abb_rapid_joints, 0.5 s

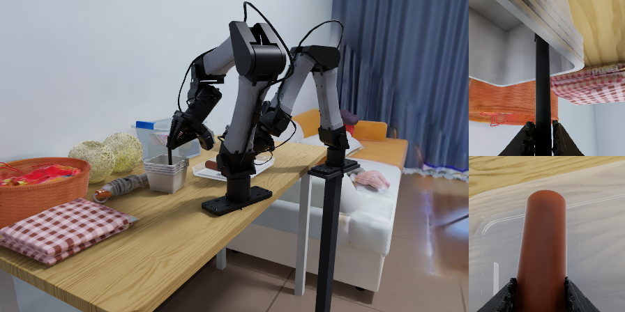R joints 75 105 44 9 41 54, 210 107 25, 76 26 -60, 19 -96 -19, 28. L joints -11 67 48 -74 -44 83, 178 315 140, 11 68 -72, -99 12 -4, 14. Camera -598 780 349, 72 -64 -26, -67 -75 0
T_ROB_R: MoveAbsJ [74.8,105.5,43.8,9.2,40.8,54.2], vmax, fine, tool0;
T_ROB_R: g_MoveTo 27.8;
T_ROB_L: MoveAbsJ [-11.1,66.6,47.6,-73.6,-43.7,83.0], vmax, fine, tool0;
T_ROB_L: g_MoveTo 13.8;

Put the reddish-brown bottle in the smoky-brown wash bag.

T_ROB_R: MoveAbsJ [70.0,87.7,50.0,-17.8,34.7,57.6], vmax, fine, tool0;
T_ROB_R: g_MoveTo 0.0;
T_ROB_L: MoveAbsJ [-11.4,67.0,47.9,-75.2,-43.7,81.8], vmax, fine, tool0;
T_ROB_L: g_MoveTo 32.5;
